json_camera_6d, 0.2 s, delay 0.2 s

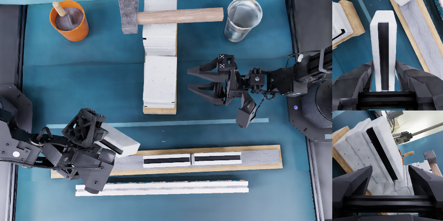R 67 -78 748, -99 -4 10, -6 -57 -82, 54. L -152 69 694, 39 0 92, -41 90 17, 30. Camera 847, 0 -20 -98
{"right": {"position": [0.067, -0.078, 0.748], "rotation": [-0.085, 0.821, -0.564, -0.058, -0.570, -0.820], "gripper": 0.054}, "left": {"position": [-0.152, 0.069, 0.694], "rotation": [0.826, 0.444, -0.347, -0.409, 0.896, 0.173], "gripper": 0.030}}

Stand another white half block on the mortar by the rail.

{"right": {"position": [0.063, -0.072, 0.759], "rotation": [-0.063, 0.956, -0.288, -0.015, -0.290, -0.957], "gripper": 0.054}, "left": {"position": [-0.144, 0.107, 0.711], "rotation": [0.954, 0.234, -0.189, -0.241, 0.970, -0.014], "gripper": 0.018}}
